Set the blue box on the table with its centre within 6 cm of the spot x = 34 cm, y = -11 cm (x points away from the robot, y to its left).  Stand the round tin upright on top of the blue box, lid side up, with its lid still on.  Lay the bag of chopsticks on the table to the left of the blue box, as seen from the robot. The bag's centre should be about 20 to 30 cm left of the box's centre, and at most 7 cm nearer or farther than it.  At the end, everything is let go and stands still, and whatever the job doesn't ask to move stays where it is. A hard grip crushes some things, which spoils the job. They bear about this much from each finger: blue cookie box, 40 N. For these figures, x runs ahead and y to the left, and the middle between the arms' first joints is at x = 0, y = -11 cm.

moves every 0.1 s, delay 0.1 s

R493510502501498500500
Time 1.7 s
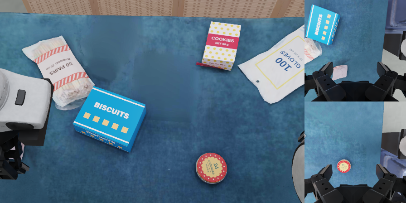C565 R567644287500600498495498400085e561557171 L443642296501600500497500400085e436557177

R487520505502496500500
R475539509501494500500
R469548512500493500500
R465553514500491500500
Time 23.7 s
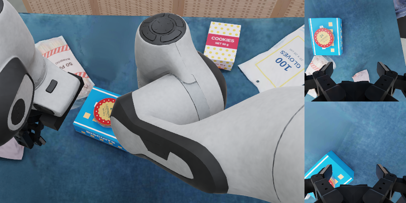C565 R505680324501600500544499410085e552555235 L448658315500600499459499409085e436550205

R557489476500503501500 L510536547500524500500
R557489476500503501500 L511536547500524500500
R557489476500504501500 L511536548500523499500
R557489476500504500500 L510535546500523499500
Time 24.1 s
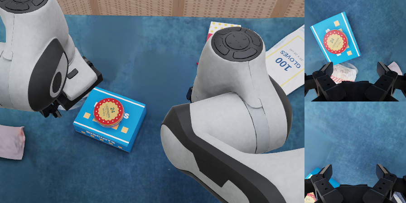C565 R530675314501600500539500408085e557550218 L453674334499600500429499430085e440552232

R557489476500504500500 L510535544500523499500
R555489476500503500500 L510529538500519499500
R554490477500503501500 L508524532500515499500
R545492481500503500500 L504514521500510500500
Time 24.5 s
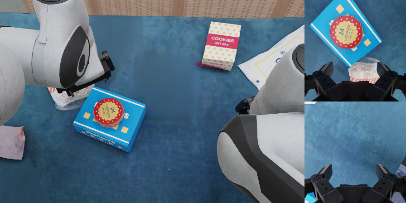C565 R554671304500600500533500406085e561549202 L457689351500600500411499455085e445560253

R538493484500502500500 L503509514500506499500
R523496489 L502503505500503499500
R516497492499501500500 L501500502
R506499496
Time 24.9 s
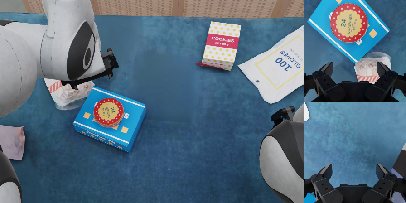C565 R567668299500600500530500405085e562550194 L458692356500600500407500463085e445564258

R502499498
hold
hold
hold
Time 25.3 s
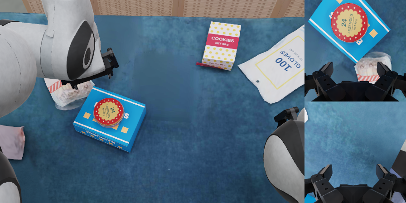C565 R569668298500600500529500404085e562550193 L458692356500600500407500463085e445564258

hold
hold
hold
hold
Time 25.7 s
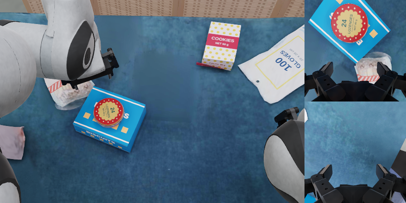C565 R569668298500600499529499404085e562550193 L458692356500600500407500463085e445564259

hold
L500509500
L500518500
L500528502
L500531503501501500500
L500529503
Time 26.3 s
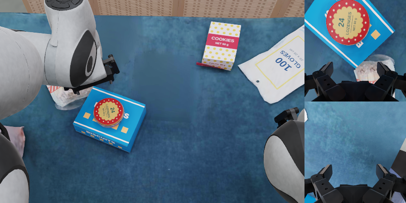C565 R569668298501600499529499404085e562550193 L458700355500600499407500463085e446567262

L501528502
L502523501
L503519500
L505510494
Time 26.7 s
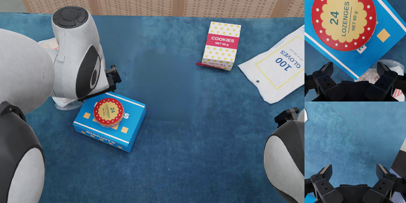C565 R569668298501600499529499404085e562550193 L458711355500600500407500464085e447571267

L508504490
L514500484
L519499480
L524500475
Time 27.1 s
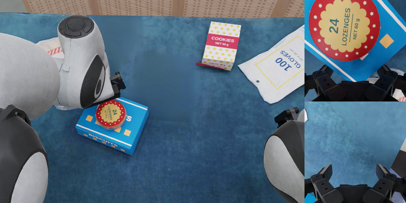C565 R569668298501600499529499404085e562550193 L462712350501600500407501464085e448570266

L525501474
L525501474
L525500474
L525500474
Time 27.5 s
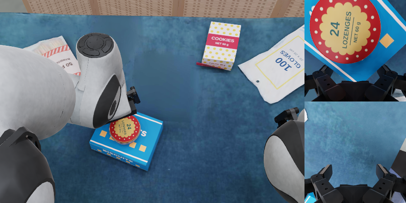C565 R569668298501600499529499404085e562550193 L473712339501600500407500464085e451567262

L525500474
L524500474
L525500474
L525500474
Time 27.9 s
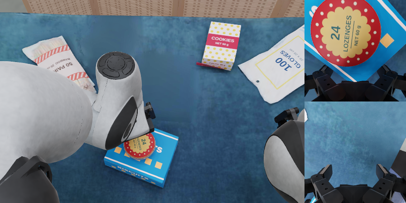C565 R569668298501600499529499404085e562550193 L483712328500600500407500464085e455564257

L525500475
L525500475
L525500474
L523500476
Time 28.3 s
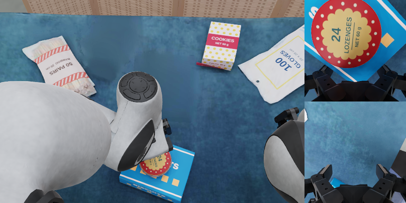C565 R569668298501600499529499404085e562550193 L493712317500600500407500464085e458562252

L520500479
L514500487
L510500491
L504500496
